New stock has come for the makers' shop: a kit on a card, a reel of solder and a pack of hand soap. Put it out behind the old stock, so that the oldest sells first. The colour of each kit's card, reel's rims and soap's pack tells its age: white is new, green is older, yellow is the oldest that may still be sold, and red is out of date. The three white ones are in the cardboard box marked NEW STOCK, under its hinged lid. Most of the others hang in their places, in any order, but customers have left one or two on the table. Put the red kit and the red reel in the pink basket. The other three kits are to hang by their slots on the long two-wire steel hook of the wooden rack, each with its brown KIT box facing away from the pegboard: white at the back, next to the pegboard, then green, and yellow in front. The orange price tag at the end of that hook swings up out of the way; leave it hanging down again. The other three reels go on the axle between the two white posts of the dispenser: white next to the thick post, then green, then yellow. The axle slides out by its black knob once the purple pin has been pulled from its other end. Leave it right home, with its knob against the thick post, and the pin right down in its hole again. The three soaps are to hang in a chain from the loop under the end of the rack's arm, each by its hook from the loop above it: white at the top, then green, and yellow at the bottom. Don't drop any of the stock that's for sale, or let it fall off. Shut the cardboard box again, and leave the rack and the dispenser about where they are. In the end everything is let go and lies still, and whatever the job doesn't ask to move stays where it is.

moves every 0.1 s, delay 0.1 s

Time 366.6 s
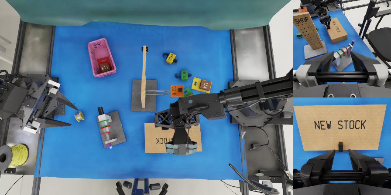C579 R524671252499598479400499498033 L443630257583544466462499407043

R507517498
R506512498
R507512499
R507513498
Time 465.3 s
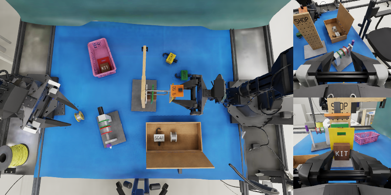C579 R522658281400498505505501600038 L443630257583544466462499407043

R498497496
R498497496
R497497496
R498497496
R498496497
R498496496
R498496496
R498496496
R498496496
R498496497
R498496496
R498496496
R498496497
R498496497
R498496498
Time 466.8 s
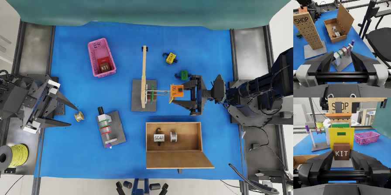C579 R522658280400498505505501600038 L443630257583544466462499407043

R498496498
R498496498
R498496498
R498497498
R498498498
R498498498
R499498498
hold
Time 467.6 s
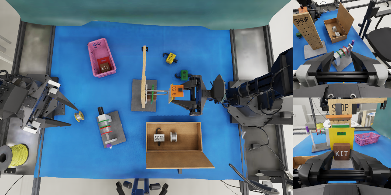C579 R522657280400497505505501600038 L443630257583544466462499407043

R499499498
R498498498501499499490
R497496498502498499490
R497496498
R498497500
R499498501
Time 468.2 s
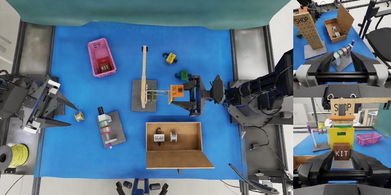C579 R521657279400499503503500600038 L443630257583544466462499407043

R500499502
hold
hold
hold
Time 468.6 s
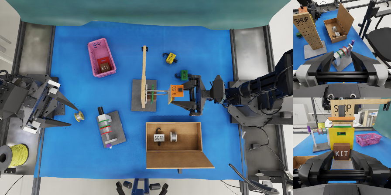C579 R521657279400498503503500600038 L443630257583544466462499407043

hold
hold
hold
hold
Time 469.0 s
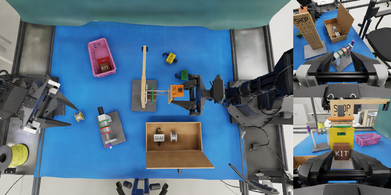C579 R521657280400498503503500600038 L443630257583544466462499407043

hold
R496500500
R493500501
R491501501500501499490
R491501501
R492502500
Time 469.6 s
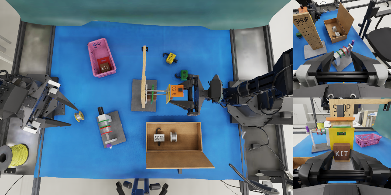C579 R518657280400498504504500600038 L443630257583544466462499407043

R493503499
R493505499
R493504498
R493503498
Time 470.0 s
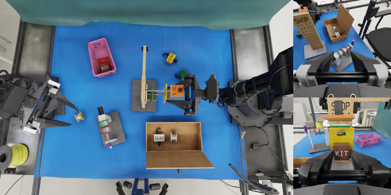C579 R516658281400498504504500600038 L443630257583544466462499407043

R493503498
R491502499
R489501498
R490499498
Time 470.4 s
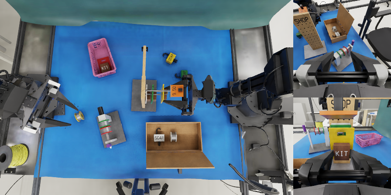C579 R513659281400498504504499600038 L443630257583544466462499407043

R490499498
R491500498
R491499498
R492500498
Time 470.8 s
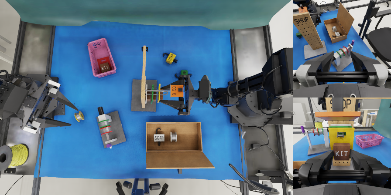C579 R510659281400498504504499600038 L443630257583544466462499407043

R495501498
R498501499
hold
R499499498
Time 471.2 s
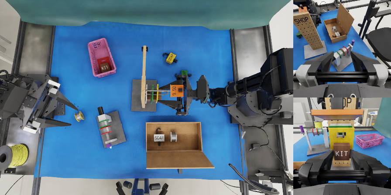C579 R509659281400499504504499600038 L443630257583544466462499407043

hold
hold
R499499498
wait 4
R500499499500500500514
R500499499500499500514
R500499499500500500511
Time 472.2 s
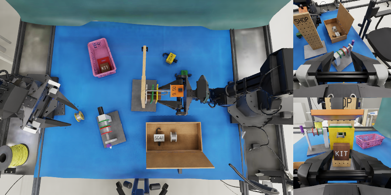C579 R509660281400499504504499600049 L443630257583544466462499407043

hold
hold
R500498500
hold
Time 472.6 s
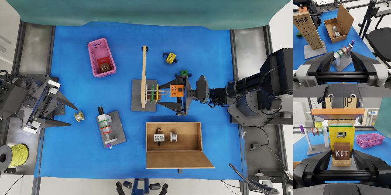C579 R509660280400499504504499600051 L443630257583544466462499407043

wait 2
R500498499
R500498500
hold
R500498500
R500498500
R500498500
R511498500
R523498499
R535495497500500499500
R541493494499501497500
R535492494499501496500
